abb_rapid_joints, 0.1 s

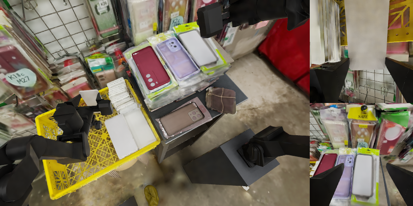R joints 0 70 74 -44 0 0, 352 -291 486, 77 0 -63, 0 -100 1, 86. L joints -19 128 44 67 3 -178, 468 117 215, 88 -36 -29, 38 92 2, 68. Camera 80 31 752, 40 -21 -89, -47 -88 0
T_ROB_R: MoveAbsJ [-0.2,69.5,73.5,-43.5,0.3,-0.3], vmax, fine, tool0;
T_ROB_R: g_MoveTo 85.6;
T_ROB_L: MoveAbsJ [-19.5,128.0,44.3,66.8,2.8,-178.1], vmax, fine, tool0;
T_ROB_L: g_MoveTo 67.9;

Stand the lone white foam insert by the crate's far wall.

T_ROB_L: MoveAbsJ [-19.5,129.0,44.4,67.6,2.6,-178.3], vmax, fine, tool0;
T_ROB_L: g_MoveTo 63.2;
